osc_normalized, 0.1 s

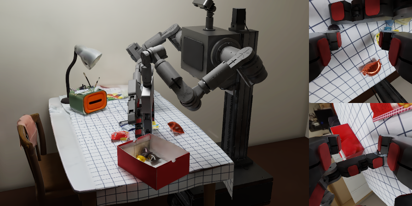R 443 74 74, 28 83 -49, -40 -36 -84, 106. L 349 30 53, -16 -32 -93, -44 -82 36, 106. Camera 943 1740 851, -32 -88 -34, -94 34 0

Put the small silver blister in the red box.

[-0.009, 0.001, 0.031, 0.000, 0.000, 0.000, -1.00, -0.002, 0.000, 0.031, 0.000, 0.000, 0.000, -1.00]
